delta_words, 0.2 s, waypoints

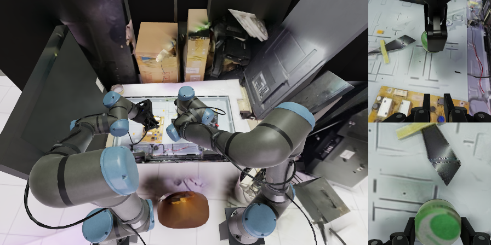R 22 1014 598, -1 100 1, 99 0 16, 54. L -127 946 575, 57 82 9, 16 0 -99, 19. Camera 1106, 2 85 53, 100 -2 0

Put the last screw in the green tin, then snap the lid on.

R right 1 down 6 near 1 tipaway 0 open 22 L tipaway 0
